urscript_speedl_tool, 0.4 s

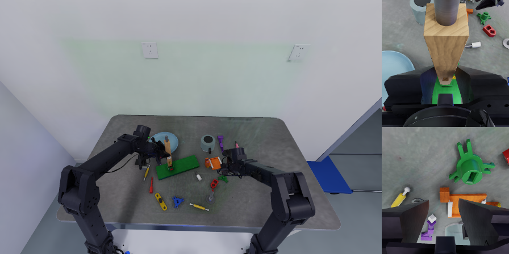R 210 805 464, -13 87 48, -97 -1 -25, 40. L -121 684 481, 65 72 24, 35 -1 -94, 24. Camera 849, 0 71 70, 100 0 0

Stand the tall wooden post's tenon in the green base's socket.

speedl(in_tool([0.000, 0.000, 0.000, 0.00, 0.00, 0.00]), a=5) # right
rq_move(141) # right
speedl(in_tool([0.000, 0.000, 0.001, 0.00, 0.00, 0.00]), a=5) # left
rq_move(255) # left
